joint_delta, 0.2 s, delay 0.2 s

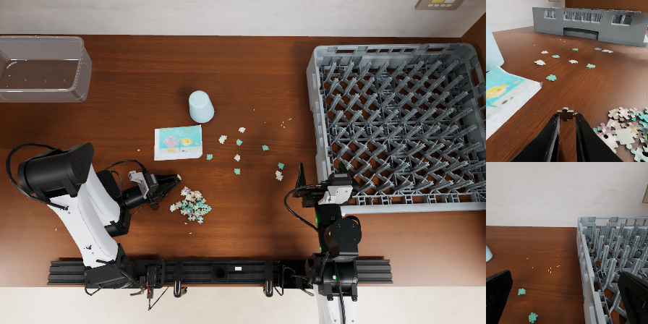R joints -1 1 1 -5 -4 1, 246 -240 176, 99 5 -9, 5 -100 -2, 94. L joints 13 130 10 86 74 31, 252 138 27, 45 -88 -15, -89 -46 5, 16. Camera 32 -45 885, 30 -1 -95, 0 -100 1

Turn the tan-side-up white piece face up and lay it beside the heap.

L504521520523523511498
